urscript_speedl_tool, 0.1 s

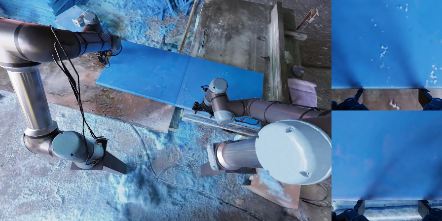R 241 890 406, 0 100 0, 95 -1 -30, 88. L -391 891 831, 0 100 0, -30 0 -95, 88. Camera 908, 2 90 44, 100 -2 0

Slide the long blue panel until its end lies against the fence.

speedl(in_tool([0.008, 0.059, 0.000, 0.02, -0.01, -0.02]), a=5) # right
rq_move(0) # right
speedl(in_tool([0.044, 0.013, -0.002, 0.00, 0.00, 0.00]), a=5) # left
rq_move(0) # left
